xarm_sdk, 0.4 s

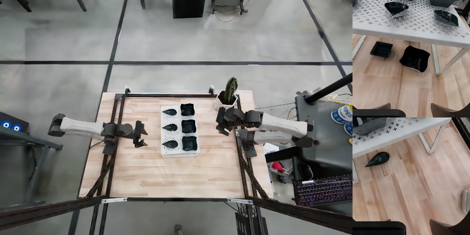R 69 -267 138, 18 50 -85, 94 -33 0, 72. L -5 225 82, 1 -82 -58, -99 -10 13, 74. Camera -252 24 1051, 39 0 -92, 2 -100 0
right.set_servo_cartesian([69.4, -267.2, 137.6, -180.0, -32.1, 70.7])
right.set_gripper_position(827)
left.set_servo_cartesian([-4.6, 225.5, 82.0, 167.0, -53.8, -73.4])
left.set_gripper_position(850)

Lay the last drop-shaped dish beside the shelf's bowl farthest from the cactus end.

right.set_servo_cartesian([69.4, -267.2, 137.5, -179.9, -32.1, 70.7])
right.set_gripper_position(843)
left.set_servo_cartesian([-4.6, 225.6, 84.8, 166.6, -54.6, -73.2])
